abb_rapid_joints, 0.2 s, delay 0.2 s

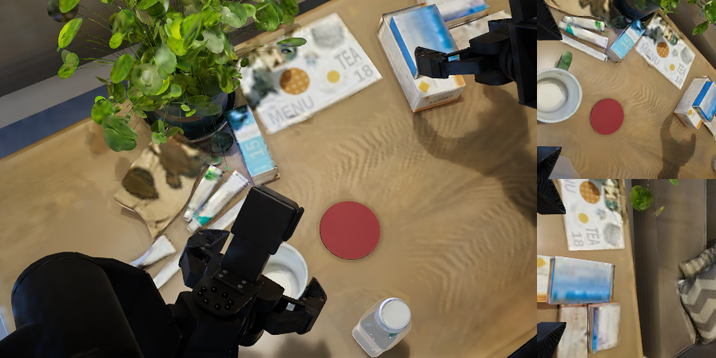R joints -1 -18 -21 -125 -24 83 0, 481 -400 160, 69 -6 -72, -10 -99 -1, 108. L joints -63 44 -81 -131 97 52 44, 323 -25 184, 33 -48 -81, -85 -53 -2, 108. Camera 161 68 882, 33 -18 -92, -48 -88 0
T_ROB_R: MoveAbsJ [-1.3,-17.5,-21.0,-125.2,-24.1,82.5,-0.2], vmax, fine, tool0;
T_ROB_R: g_MoveTo 107.9;
T_ROB_L: MoveAbsJ [-62.7,43.9,-81.4,-130.9,97.4,52.1,44.4], vmax, fine, tool0;
T_ROB_L: g_MoveTo 107.9;

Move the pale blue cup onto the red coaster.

T_ROB_R: MoveAbsJ [7.2,-20.1,-26.7,-136.5,-30.9,82.5,1.9], vmax, fine, tool0;
T_ROB_R: g_MoveTo 108.0;
T_ROB_L: MoveAbsJ [-55.2,46.2,-83.2,-133.1,91.9,44.0,49.6], vmax, fine, tool0;
T_ROB_L: g_MoveTo 108.0;
